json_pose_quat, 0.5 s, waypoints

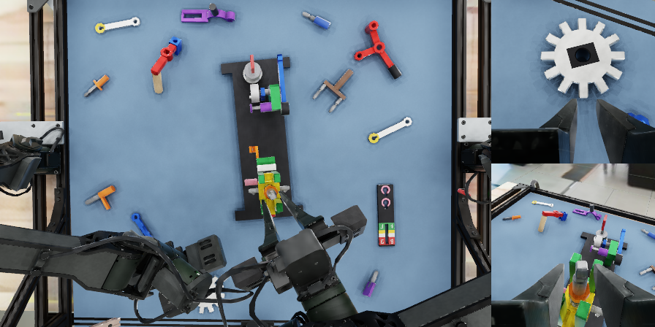R -65 -27 240, 77 40 -49, 46 -89 -1, 24. L -236 139 57, -48 -19 -86, -37 93 0, 16. Camera 4 2 697, -2 3 -100, 0 -100 -3
{"right": {"position": [-0.065, -0.027, 0.240], "rotation": [0.123, -0.839, -0.203, -0.489], "gripper": 0.024}, "left": {"position": [-0.236, 0.139, 0.057], "rotation": [0.262, 0.181, -0.947, 0.048], "gripper": 0.016}}

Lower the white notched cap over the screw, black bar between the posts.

{"right": {"rotation": [0.123, -0.839, -0.204, -0.490], "gripper": 0.025}, "left": {"position": [-0.252, 0.133, 0.026], "rotation": [0.263, 0.181, -0.946, 0.048], "gripper": 0.015}}
